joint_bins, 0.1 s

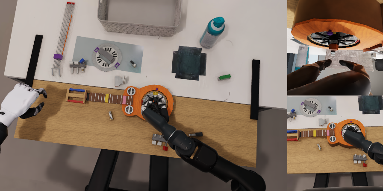R joints -49 -40 66 -10 -111 -6 8, 481 -48 91, 86 1 -50, -5 100 -6, 16, tips -16 98 166, -15 140 177, -33 104 137, -39 104 115, -53 104 115. L joints -17 55 5 -21 23 4 -45, 405 331 175, 5 -52 -85, 91 -33 25, 22, tips 42 109 147, 41 159 145, 50 116 106, 63 116 91, 86 113 82. Camera 297 -33 1038, 20 3 -98, 14 -99 0

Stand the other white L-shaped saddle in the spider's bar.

128 128 128 128 128 128 128 83 128 128 128 128 128 128 128 128 128 128 128 128 128 128 128 128 128 128 128 128 128 128 95 128 128 128 128 128 128 128 128 128 128 128 128 128 128 128
